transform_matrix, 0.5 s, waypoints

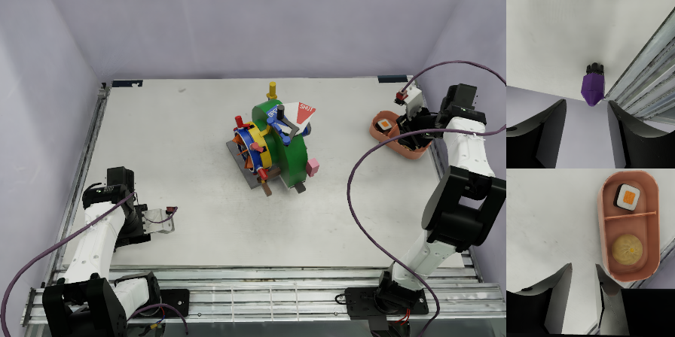R 419 -395 144, 58 35 -74, 64 -76 15, 25. L 162 392 85, 7 18 -98, -97 -21 -11, 45. Camera -165 18 971, 51 2 -86, -1 -100 -2
right matrix: 0.508 0.639 0.578 0.419 0.556 -0.755 0.346 -0.395 0.658 0.146 -0.739 0.144; gripper: 0.025
left matrix: 0.228 -0.971 0.075 0.162 -0.961 -0.212 0.180 0.392 -0.159 -0.113 -0.981 0.085; gripper: 0.045

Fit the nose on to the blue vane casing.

right matrix: 0.468 0.747 0.472 0.450 0.546 -0.665 0.510 -0.405 0.695 0.019 -0.719 0.108; gripper: 0.024
left matrix: 0.294 -0.953 -0.065 0.155 -0.922 -0.301 0.244 0.417 -0.253 -0.012 -0.968 0.080; gripper: 0.046
